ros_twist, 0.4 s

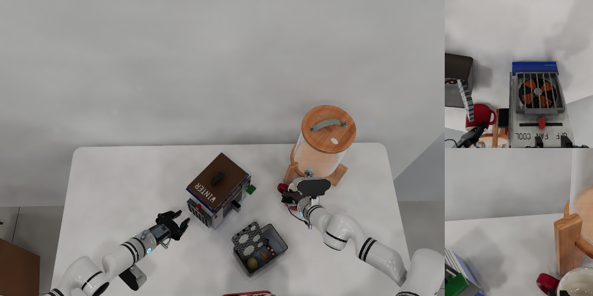R 481 -191 82, 60 18 -78, 4 -98 -20, 8. L 381 150 210, 56 -58 -59, 72 70 0, 27. Camera 55 46 1328, 44 -2 -90, -7 -100 -1

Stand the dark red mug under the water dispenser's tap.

right_twist: {linear: {x: 0.004, y: 0.000, z: 0.002}, angular: {x: 0.00, y: -0.01, z: 0.00}}
right_gripper: {position: 0.025}
left_twist: {linear: {x: 0.001, y: 0.001, z: 0.001}, angular: {x: 0.00, y: 0.00, z: 0.00}}
left_gripper: {position: 0.027}
